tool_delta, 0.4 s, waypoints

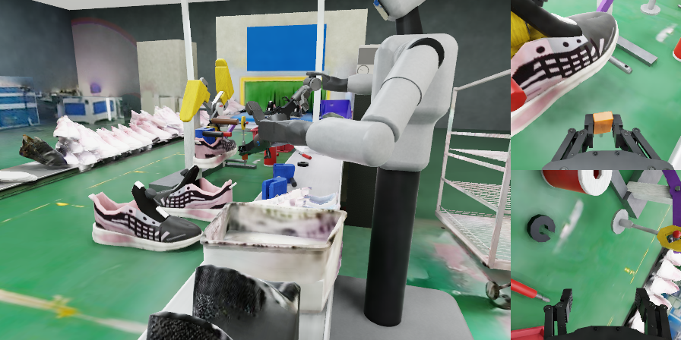R 94 177 1601, -69 69 -21, -63 -72 -30, 69. L -33 235 1157, -38 42 82, 91 -1 42, 20. Camera 328, 0 25 97, 100 -1 0

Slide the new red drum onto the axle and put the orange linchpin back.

R527512522501505449501 L500500500500500500480
